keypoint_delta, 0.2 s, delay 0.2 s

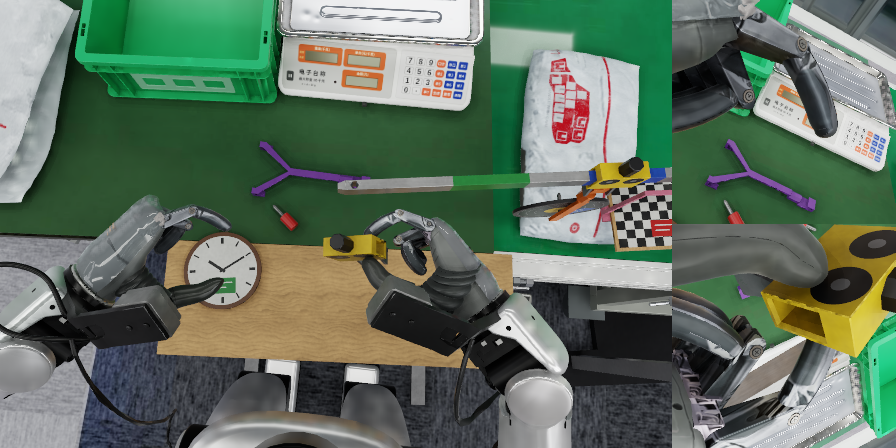R 36 569 92, -88 46 8, 8 -1 100, 19, tips 65 141 101, 66 141 131, 26 100 80, 22 99 84, 8 124 87. L -130 586 89, 87 49 6, -14 36 -92, 53, tips 44 -122 127, 25 -151 150, -11 -109 87, -17 -112 85, -26 -133 88. Camera 908, 0 98 20, 100 0 0

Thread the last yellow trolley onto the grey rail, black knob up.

R489498503496488515492489477t500500500r500500500 L498496501506489501502498493t499498498i500501500
